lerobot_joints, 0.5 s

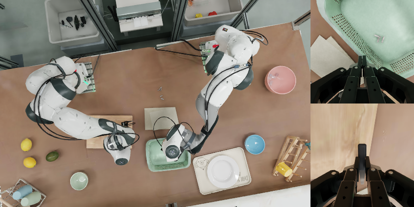R joints 24 27 8 -116 17 113 113, 346 -217 62, -58 4 -82, -82 2 58, 12. L joints -38 37 -5 -88 1 124 -90, 509 42 125, -2 -1 -100, 72 -70 -1, 4. Camera 344 -4 1380, -7 1 -100, 18 98 0
{"right_j1.pos": 23.9, "right_j2.pos": 27.1, "right_j3.pos": 8.3, "right_j4.pos": -116.2, "right_j5.pos": 17.1, "right_j6.pos": 112.8, "right_j7.pos": 112.9, "right_grip.pos": 14, "left_j1.pos": -38.4, "left_j2.pos": 37.3, "left_j3.pos": -5.1, "left_j4.pos": -87.8, "left_j5.pos": 0.9, "left_j6.pos": 123.7, "left_j7.pos": -89.7, "left_grip.pos": 5}

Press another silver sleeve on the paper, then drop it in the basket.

{"right_j1.pos": 23.9, "right_j2.pos": 26.8, "right_j3.pos": 8.1, "right_j4.pos": -116.4, "right_j5.pos": 17.3, "right_j6.pos": 112.7, "right_j7.pos": 112.7, "right_grip.pos": 0, "left_j1.pos": -40.5, "left_j2.pos": 50.0, "left_j3.pos": -3.4, "left_j4.pos": -69.8, "left_j5.pos": 9.9, "left_j6.pos": 120.4, "left_j7.pos": -80.7, "left_grip.pos": 0}
